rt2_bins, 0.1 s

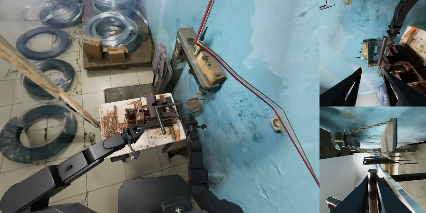R 673 -257 77, 99 -12 -12, -12 -1 -99, 15. L 512 92 320, 45 -88 -14, -7 12 -99, 49. Base. Camera 297 116 982, 44 -16 -88, -10 -99 12

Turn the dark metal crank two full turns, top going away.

0 126 128 130 127 127 128 225 128 128 128 128 128 128 128 128 128 128
